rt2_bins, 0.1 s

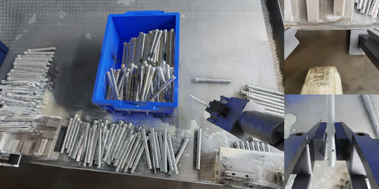R 536 -83 66, 42 16 -89, 84 -44 31, 10. L 318 467 147, 2 -1 -100, -1 -100 1, 82. Camera 338 45 650, 36 16 -92, 12 -98 -12

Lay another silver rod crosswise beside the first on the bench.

0 144 123 126 126 124 149 255 128 128 128 128 128 128 2
